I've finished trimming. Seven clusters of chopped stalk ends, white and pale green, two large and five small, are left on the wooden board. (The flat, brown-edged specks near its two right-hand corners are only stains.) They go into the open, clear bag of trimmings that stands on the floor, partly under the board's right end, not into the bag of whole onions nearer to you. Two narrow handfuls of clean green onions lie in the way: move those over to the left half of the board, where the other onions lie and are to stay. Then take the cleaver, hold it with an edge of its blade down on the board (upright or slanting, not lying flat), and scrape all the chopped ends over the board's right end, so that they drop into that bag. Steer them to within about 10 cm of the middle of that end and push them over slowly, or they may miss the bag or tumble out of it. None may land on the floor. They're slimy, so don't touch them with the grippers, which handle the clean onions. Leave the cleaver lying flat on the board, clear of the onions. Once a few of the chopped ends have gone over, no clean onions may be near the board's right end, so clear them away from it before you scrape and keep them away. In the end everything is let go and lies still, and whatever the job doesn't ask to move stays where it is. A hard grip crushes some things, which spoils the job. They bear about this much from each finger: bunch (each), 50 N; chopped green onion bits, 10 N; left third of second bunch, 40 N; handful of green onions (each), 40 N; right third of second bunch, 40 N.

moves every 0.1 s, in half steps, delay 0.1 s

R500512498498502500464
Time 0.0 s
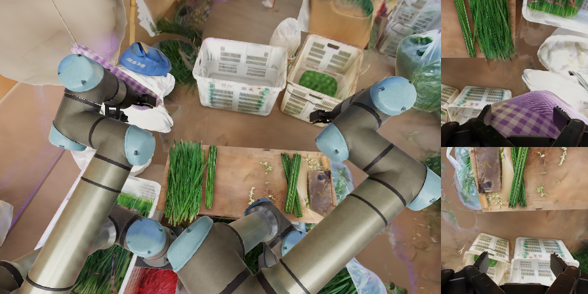C558 R588656371505588547401501510088 L432653387504586550400500508088

R500526496496502500464
R498560490488504503465
R495586486484506505482
R495616480478510505500
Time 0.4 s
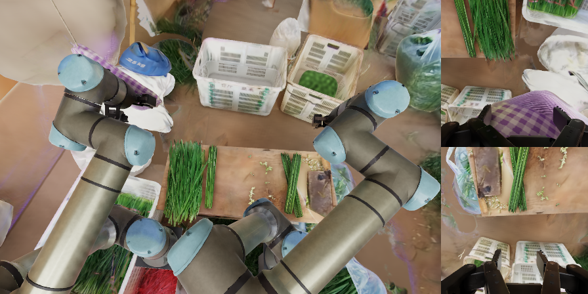C558 R587663370505590543401500512053 L432653387504586550400500508088

R495628478476510505500
R495636478474510505500
R495636478476510505500
R495636478476512505500
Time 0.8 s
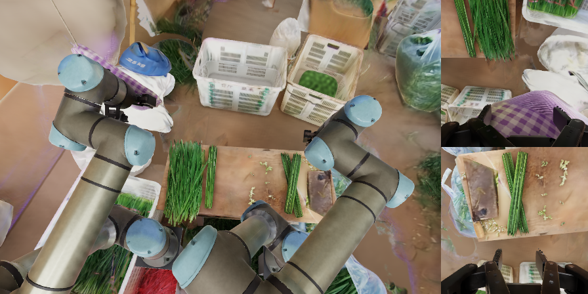C558 R586689366504596527402499519052 L432653387504586550400500508088

R495636478474512505500
R495634478474512505500
R493636476474510505500
R493622478478510505500
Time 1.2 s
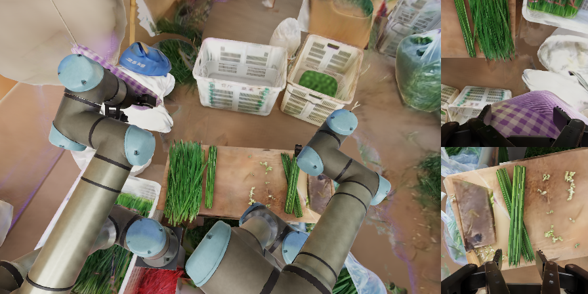C558 R585711362503599513403499526052 L432653387504586550400500508088

R495612482480508505500
R497578488486506503500
R498554490490504502500
R498522496
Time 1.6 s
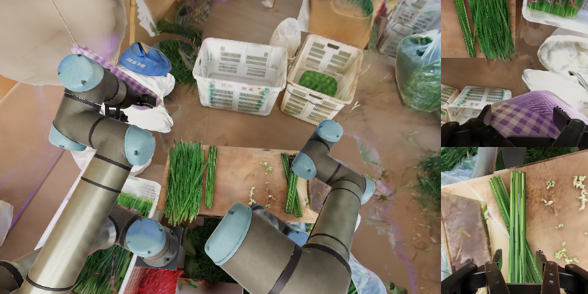C558 R585729359500600502405500530052 L432653387504586550400500508088

R500510498
hold
hold
R502514500
R502528500
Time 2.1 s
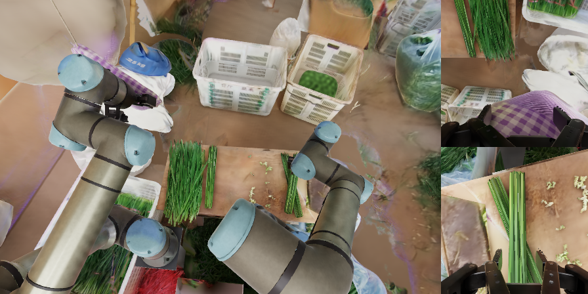C558 R584731359500600500405500531052 L432653387504586550400500508088

R500558500
R500578500
R500576498
R500558498500498500500
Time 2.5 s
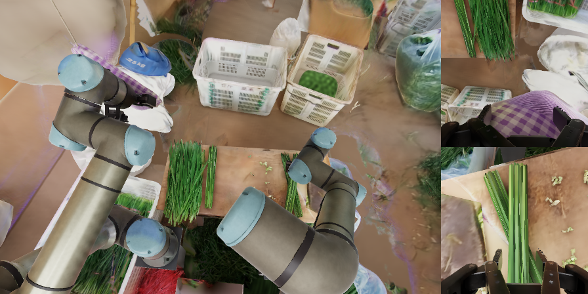C558 R584742359500600500405500531052 L432653387504586550400500508088

R500544500
R500544500
R500538500
R500532500
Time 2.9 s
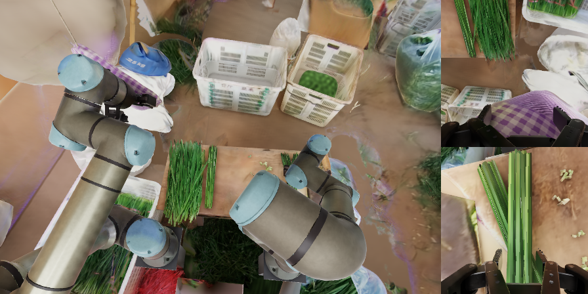C558 R585750359500600500405500530052 L432653387504586550400500508088

R500518500498500500460
R500508500498500500460
R500500500500500500460
R500498500500500500466
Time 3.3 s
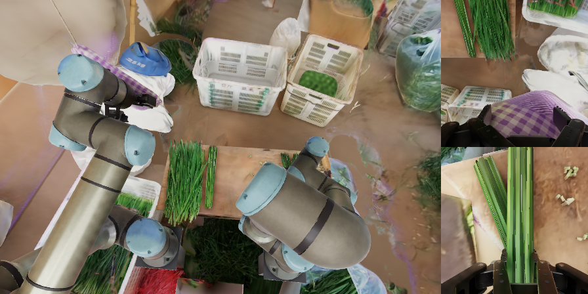C558 R584754359500600500405500530031 L432653387504586550400500508088

R500498500500500500473
R500500500500500500473
R502490502500500500473
R502480502
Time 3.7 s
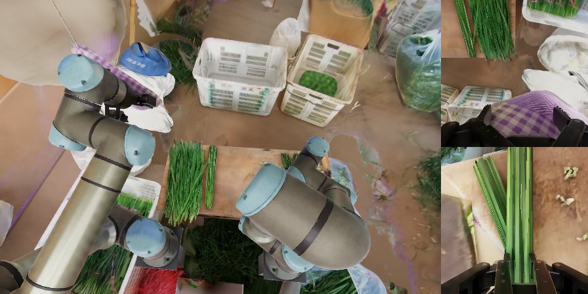C558 R584753359500600500405500530027 L432653387504586550400500508088

R500454500
R498434500
R484426503
R468432504
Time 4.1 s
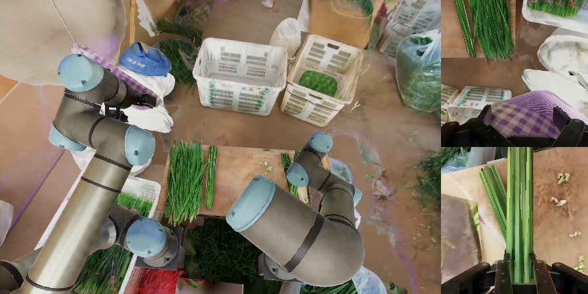C558 R584743359500600500405500530027 L432653387504586550400500508088

R464458504
R470476503
R484494503
R494494502
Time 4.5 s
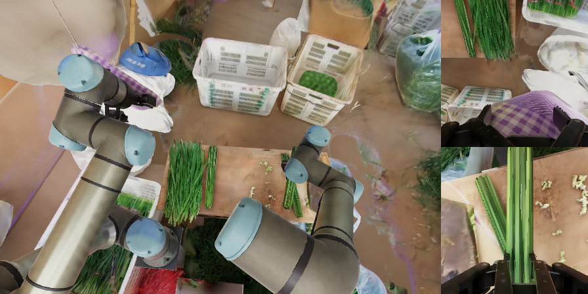C558 R579738359500600500405500530027 L432653387504586550400500508088

hold
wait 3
R486500501
R472500501500498500490
R436502503500494500490
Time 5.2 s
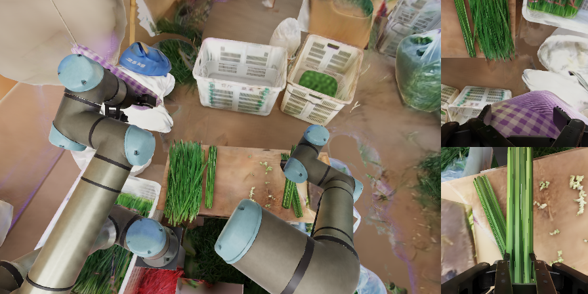C558 R577737360500600500405500530027 L432653387504586550400500508088

R412504504500490500490
R380506508500488500490
R370506508500488500490
R360506509500488500490
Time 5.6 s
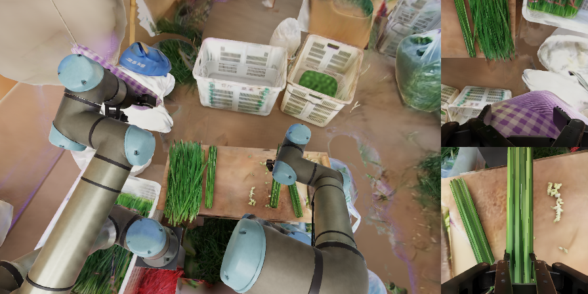C558 R560738361500600500403500524027 L432653387504586550400500508088

R364504510500488500490
R362504513500486500490
R362506511500486500490
R362506511500486500490
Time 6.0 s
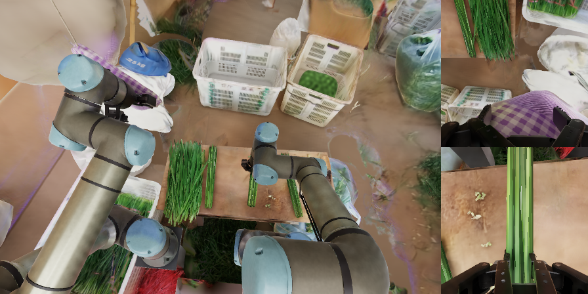C558 R535739363500600500401500516027 L432653387504586550400500508088

R362506511500488500490
R368520510500488500490
R374534508500488500490
R422564504500492500490
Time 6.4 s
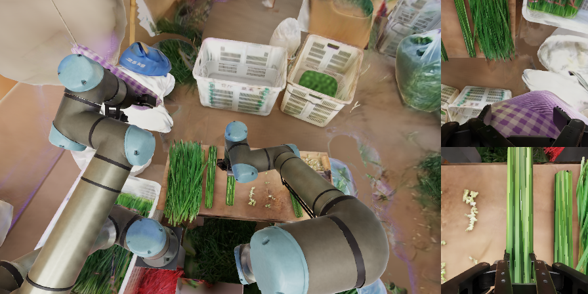C558 R511741365500600500400500508027 L432653387504586550400500508088

R462582504
R496576500
R498554498
R500530496
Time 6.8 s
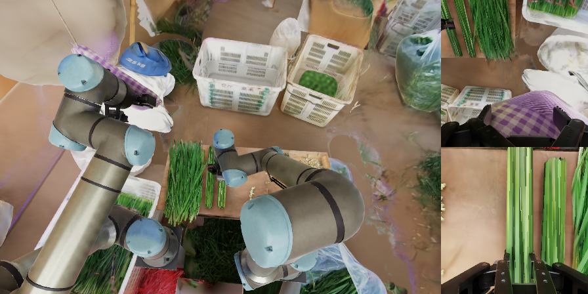C558 R503753365500600500400500506027 L432653387504586550400500508088

R500526496
R500516498500500500515
R500512498500500500515
R500506498500500500515
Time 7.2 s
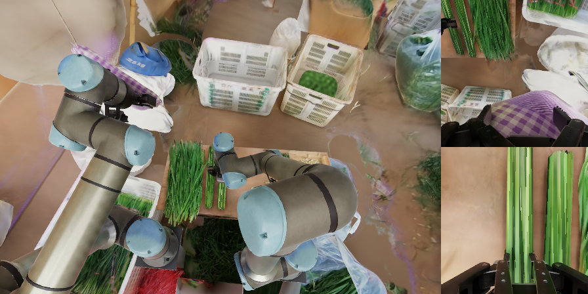C558 R503757365500600500400500506030 L432653387504586550400500508088

R500504496500500500508
hold
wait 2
R500486500
R500470500
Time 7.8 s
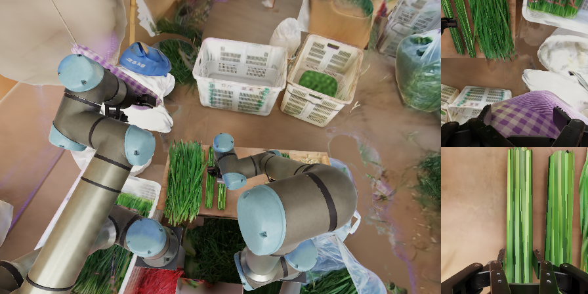C558 R503758365500600500400500506042 L432653387504586550400500508088

R504430500
R510402500
R556404499500498500510
R598428495500496500510
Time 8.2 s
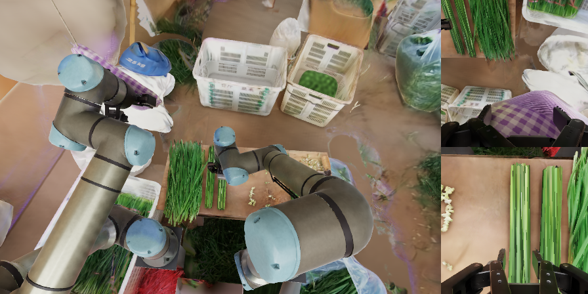C558 R505745365500600500400500506042 L432653387504586550400500508088

R636464492500494500510
R642482489
R648494489500494500500
R646494489500494500500
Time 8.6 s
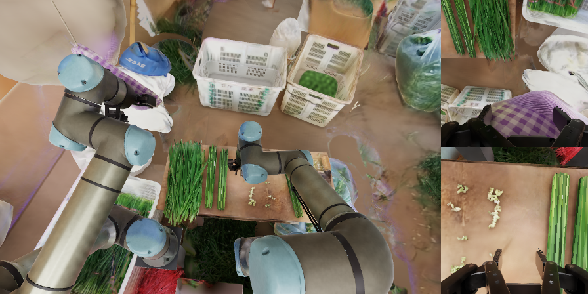C558 R528738363500600500400500503052 L432653387504586550400500508088

R646494489500492500500
R646494489
R646494487500494500500
R646494487500494500500
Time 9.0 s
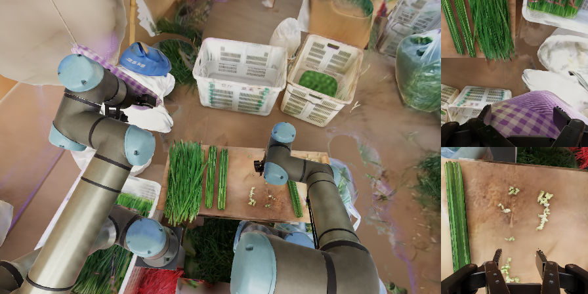C558 R555737362500600500400500499052 L432653387504586550400500508088

R636494488498494500500
R626494490498496500500
R590494494
R562498497500496500500
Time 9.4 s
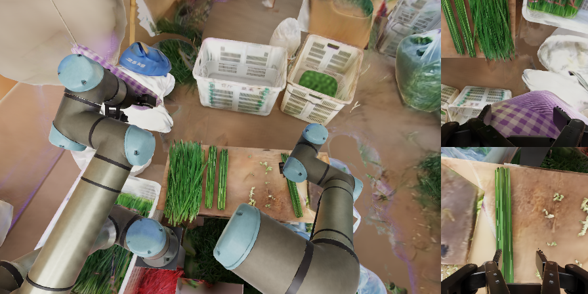C558 R579736360500600500400500495052 L432653387504586550400500508088

R526498501
R514500501
hold
hold
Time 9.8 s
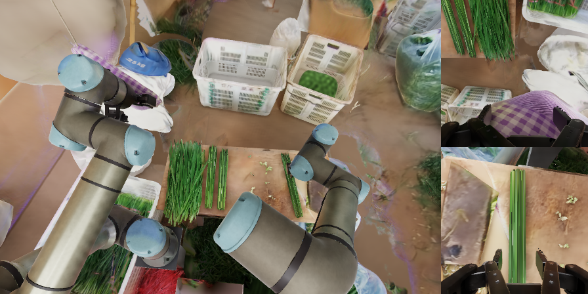C558 R584736359500600500400500494052 L432653387504586550400500508088

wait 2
R500514500
R500528500
R500562498
R500584498
R498582498
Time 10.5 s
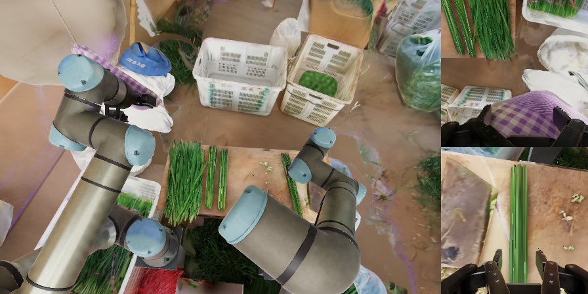C558 R585742360501600500400501494052 L432653387504586550400500508088

R498564498
R498546500
R498546498
R498538498
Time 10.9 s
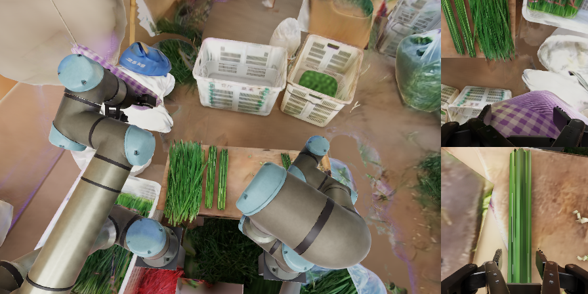C558 R585754360500600500400500494052 L432653387504586550400500508088

R498536498
R498520498500500500460
R498510498500500500460
R498500498500500500460
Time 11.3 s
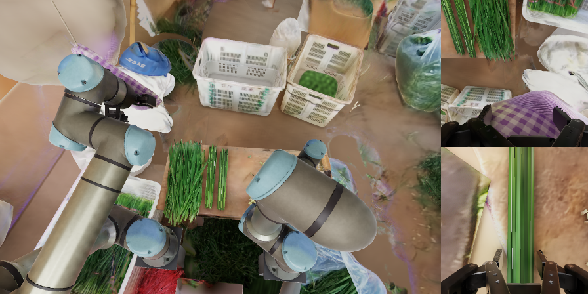C558 R585759360500600500400500494043 L432653387504586550400500508088

R500500500500500502466
R500500498500500502473
R500500498500500500473
R500490498500500500473
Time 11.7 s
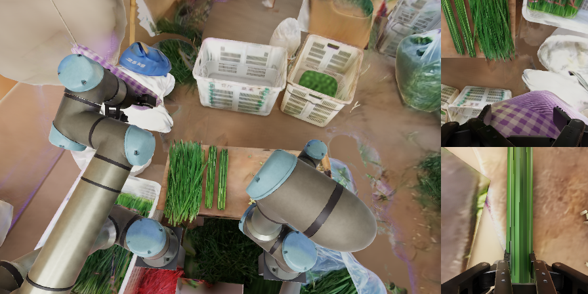C558 R585759360500600500400500494027 L432653387504586550400500508088

R500480500
R500454500
R500434502
R484426505
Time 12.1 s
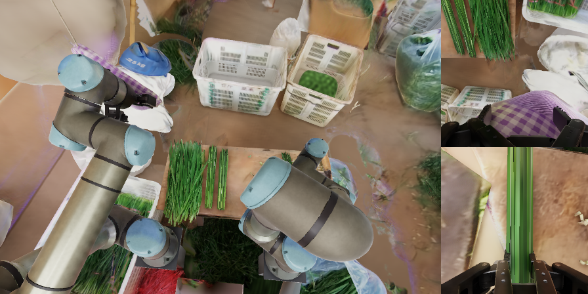C558 R584754359500600500400500494027 L432653387504586550400500508088

R470432505
R464456506
R472474505
R484494503
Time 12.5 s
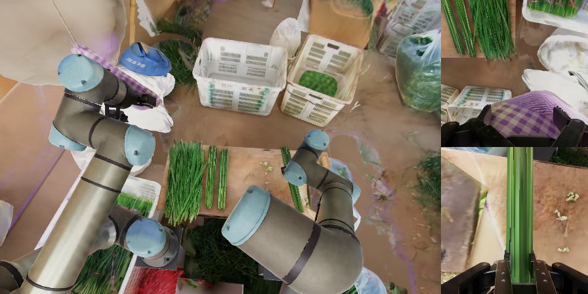C558 R580744360500600500400500494027 L432653387504586550400500508088

R494496502
hold
hold
R486498501
R468498504500502500490
